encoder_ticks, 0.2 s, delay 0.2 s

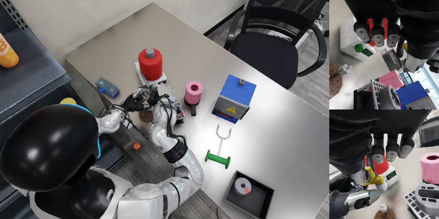R joints -50 -30 26 -29 -45 53 51, 332 -39 164, 2 71 -70, -100 5 1, 11, tips 15 -91 134, 14 -116 132, 15 -88 86, 26 -92 78, 38 -100 70. L joints -47 36 -43 -24 -24 42 40, 332 -43 135, 21 -95 -21, 98 22 -1, 23, tips 6 86 130, 6 125 129, 11 95 81, 26 99 78, 41 102 69. Camera 1 -184 781, 43 13 -89, 28 -96 0
1480,1712,2347,1716,1538,2655,2633,11,15,-91,134,14,-116,132,15,-88,86,26,-92,78,38,-100,70,1516,2457,1554,1771,1771,2530,2506,23,6,86,130,6,125,129,11,95,81,26,99,78,41,102,69

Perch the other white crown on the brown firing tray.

1480,1712,2347,1716,1538,2655,2633,0,15,-91,134,14,-116,132,15,-88,86,26,-92,78,38,-100,70,1495,2424,1539,1800,1778,2539,2515,27,6,86,129,6,125,129,11,95,81,26,99,78,41,102,69
